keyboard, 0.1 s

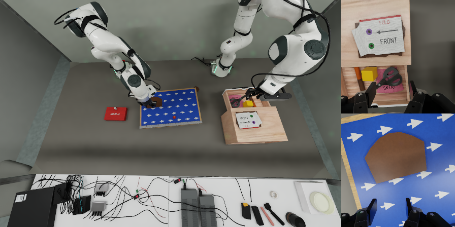R -203 835 356, 1 100 2, 99 0 -13, 51. L 479 658 329, 3 100 0, -100 3 0, 59. Camera 1054, -4 94 33, 100 4 0

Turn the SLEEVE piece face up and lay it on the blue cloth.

R> d4 f13 w2 q2 L> x1
